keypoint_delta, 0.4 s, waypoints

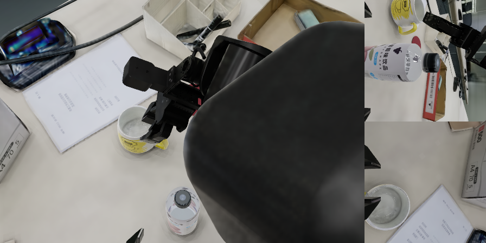R -71 813 366, -54 83 -10, 3 14 99, 40. L -18 831 150, 33 29 90, 94 0 -35, 107. Camera 944, 0 90 43, 100 0 0

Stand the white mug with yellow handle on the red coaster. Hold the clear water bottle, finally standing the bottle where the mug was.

R496507502500502505500500496 L502500507500499500501499501
